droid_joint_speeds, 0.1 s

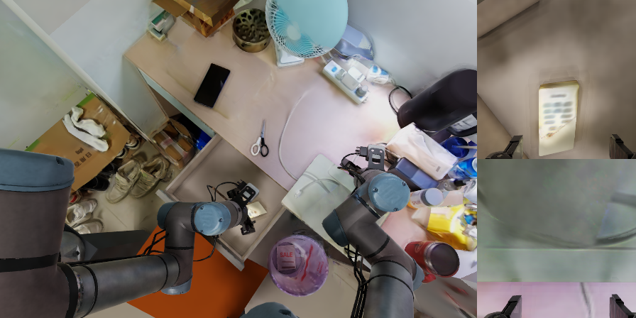R joints 76 -55 102 -158 -87 -6, 717 -334 37, 37 -5 -93, 12 99 0, 87. L joints 31 -54 123 -177 -82 -21, 437 -94 -60, 28 -20 -94, 59 81 0, 88. Camera 384 -91 874, 19 13 -97, 55 -84 0

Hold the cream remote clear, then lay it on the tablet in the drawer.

[0.00, 0.00, 0.00, 0.00, 0.00, 0.00, 0.00, 0.01, -0.01, 0.00, 0.00, -0.01, 0.00, 0.00]
